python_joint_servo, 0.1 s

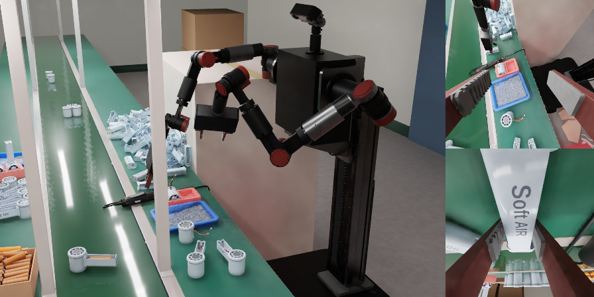R joints -4 96 -83 -60 -56 -13 64, 569 -357 22, 33 -2 -94, 10 99 2, 30. L joints -136 -111 112 -97 -47 117 45, 404 28 339, -11 -66 -74, -95 28 -12, 70. Camera 943 1615 903, -32 -88 -34, -94 34 0
right.servo_j([-0.064, 1.684, -1.442, -1.044, -0.980, -0.219, 1.125])
right.gripper.move(0.030)
left.servo_j([-2.369, -1.940, 1.958, -1.686, -0.824, 2.046, 0.788])
left.gripper.move(0.070)

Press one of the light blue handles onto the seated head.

right.servo_j([-0.037, 1.679, -1.432, -1.068, -0.979, -0.225, 1.122])
right.gripper.move(0.000)
